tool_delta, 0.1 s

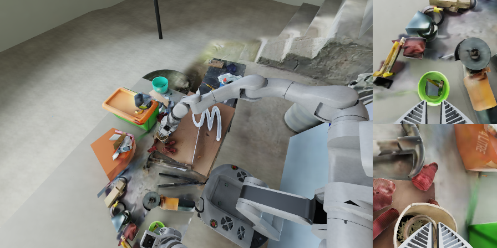R -168 916 481, -47 88 -3, -79 -41 45, 5. L -107 787 -60, -32 94 13, 37 0 93, 18. Camera 1007, 0 85 52, 100 0 0

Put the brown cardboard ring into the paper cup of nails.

R499495507500500500495 L500500500500500500501
